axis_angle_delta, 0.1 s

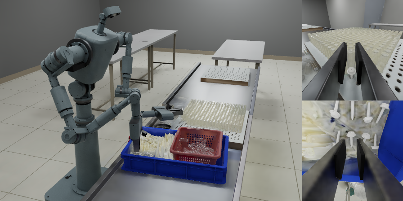R 402 -323 85, 1 0 -100, 23 -97 0, 17. L 499 192 107, 72 68 -11, 69 -73 -1, 14. Camera 973 -1678 889, -32 88 -34, 94 34 0

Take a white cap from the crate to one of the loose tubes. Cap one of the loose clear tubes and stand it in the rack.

right position: -0.3 0.0 -0.2; rotation: -0.45 0.47 -0.76 0.2; gripper: 1.8
left position: 0.0 0.0 -1.2; rotation: -0.33 0.93 0.15 0.2; gripper: 0.0
